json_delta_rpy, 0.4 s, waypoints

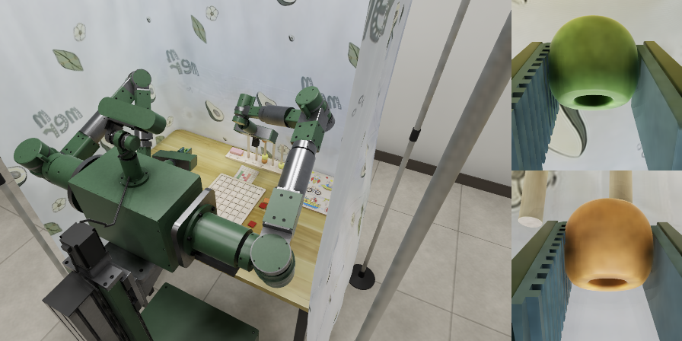R 634 -44 167, 71 0 -71, 0 100 0, 26. L 453 229 124, 91 25 -34, -26 97 1, 26. Camera -395 -529 997, 66 34 -67, 46 -89 0

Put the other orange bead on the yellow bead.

{"right": {"position": {"x": 12.7, "y": 4.3, "z": -5.5}, "rotation": {"roll": 0.1, "pitch": 0.2, "yaw": 0.2}, "grip": 0.17}, "left": {"position": {"x": 0.0, "y": 0.1, "z": 0.0}, "rotation": {"roll": 0.1, "pitch": 0.0, "yaw": 0.0}, "grip": 0.17}}
